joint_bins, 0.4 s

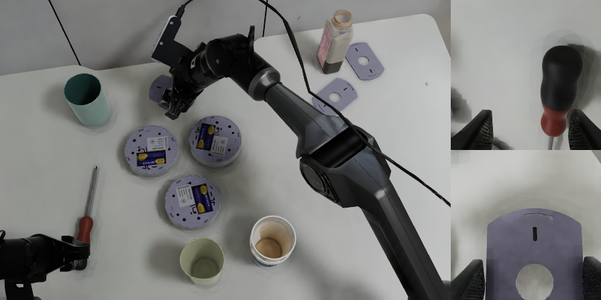R joints 26 150 -133 21 51 -44, 524 28 61, 27 47 -84, 85 -52 -2, 61. L joints 11 90 -28 -51 37 -117, 235 243 73, 19 -43 -88, 22 90 -38, 46. Camera 7 18 941, 39 -7 -92, -19 -98 0

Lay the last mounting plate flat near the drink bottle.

123 87 201 109 82 176 125 128 128 128 128 128 128 117
